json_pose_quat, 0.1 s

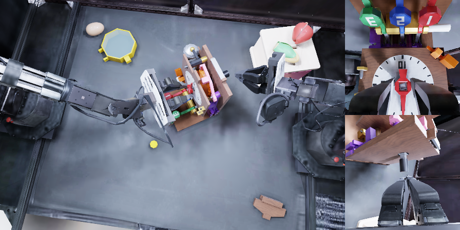R 136 -158 156, 29 84 -46, 51 27 82, 0. L 80 -22 135, 44 -74 -51, 86 50 1, 22. Camera -128 -18 718, 23 4 -97, 13 -99 -1
{"right": {"position": [0.136, -0.158, 0.156], "rotation": [0.016, -0.307, -0.797, -0.519], "gripper": 0.000}, "left": {"position": [0.080, -0.022, 0.135], "rotation": [0.432, 0.435, 0.752, -0.242], "gripper": 0.022}}

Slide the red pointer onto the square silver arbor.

{"right": {"position": [0.145, -0.159, 0.145], "rotation": [0.034, -0.323, -0.782, -0.532]}, "left": {"rotation": [0.432, 0.434, 0.752, -0.243], "gripper": 0.012}}
